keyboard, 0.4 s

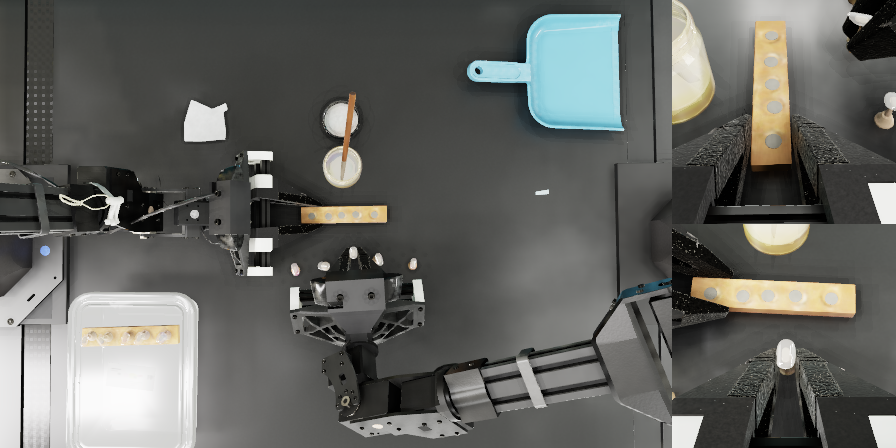R 13 742 -16, -3 67 74, 100 -2 6, 10. L -39 765 36, 92 38 0, 0 -1 -100, 20. Camera 778, -1 100 3, 100 1 0

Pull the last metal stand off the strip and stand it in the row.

R> d3 f12 s13 x6 L> x20
